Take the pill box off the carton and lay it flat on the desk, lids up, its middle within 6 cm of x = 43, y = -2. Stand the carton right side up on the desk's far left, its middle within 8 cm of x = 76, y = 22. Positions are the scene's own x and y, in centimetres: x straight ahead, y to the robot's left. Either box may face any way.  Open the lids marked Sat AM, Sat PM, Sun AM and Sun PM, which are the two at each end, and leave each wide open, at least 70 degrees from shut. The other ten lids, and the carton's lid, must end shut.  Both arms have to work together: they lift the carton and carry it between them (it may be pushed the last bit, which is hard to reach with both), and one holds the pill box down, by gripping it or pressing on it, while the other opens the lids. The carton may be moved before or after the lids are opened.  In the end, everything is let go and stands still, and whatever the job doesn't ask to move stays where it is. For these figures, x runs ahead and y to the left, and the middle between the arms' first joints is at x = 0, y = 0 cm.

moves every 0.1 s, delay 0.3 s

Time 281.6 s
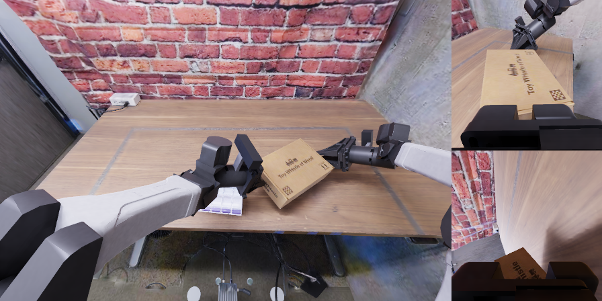C546 R572613349434546560524588460018 L527610322590534527530496405000

R488480494501495506500 L505482510508501496500
R488480494501495506500 L505482510508501496500
R488480494501495506500 L505482510508501496500
R477478497501494506500 L497481517509500496500
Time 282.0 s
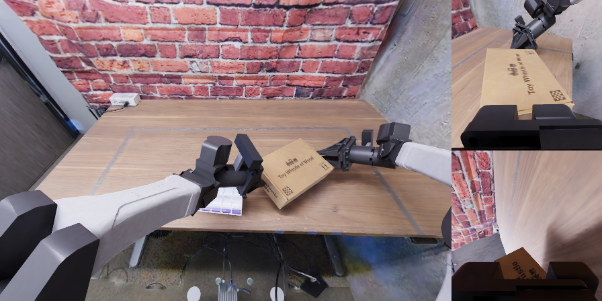C546 R572613349434546560524588459018 L526611322590534526530496405000

R466476501502494507500 L488480525510500496500
R455475509502495506500 L477480532510499496500
R444474515503495505500 L468482537510499496500
R438475519503496504500 L463485540510499497500
R437476519504497504500 L464487539509500497500
R448478516504498503500 L475489532509502497500
R449479516505498503500 L479493527508504497500
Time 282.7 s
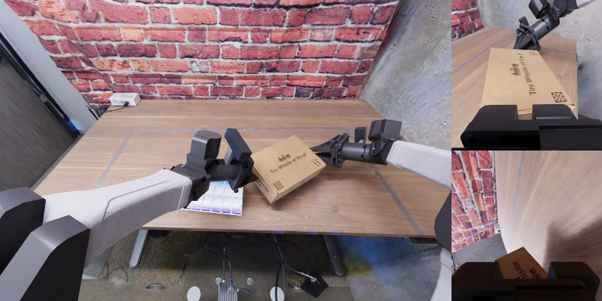C546 R562612354434545560522588458017 L514609331588534532536495407000

R446480517506498503500 L479501524506506498500
R445480517507497502500 L479507522504506498500
R439481517507497502500 L474513522502505498500
R436481517507496503500 L473515521501505498500
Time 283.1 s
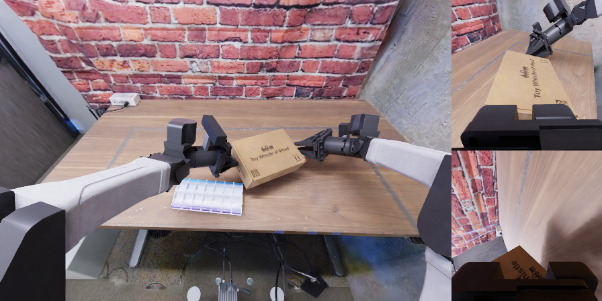C546 R554611359437546563520588457017 L505604339587532537540498408000

R436481517508496503500 L475516519501505498500
R433480518509496504500 L474516518500505498500
R430480519510496504500 L474516517500506498500
R431480519510496504500 L478516514499507497500
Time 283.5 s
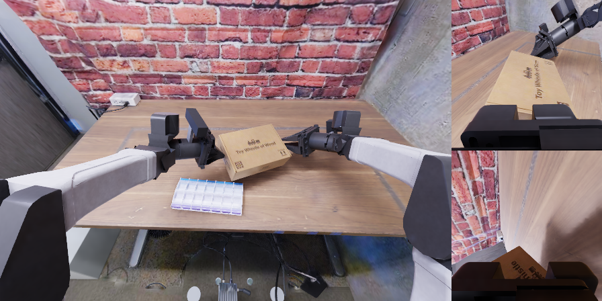C546 R543610364442547566519587455017 L493604347586531541543499410000

R428482519510496504500 L477516512498507496500
R427485519510497504500 L477518509497507496500
R432487517509497504500 L483518504497508495500
R431489516509497504500 L483519503496508495500
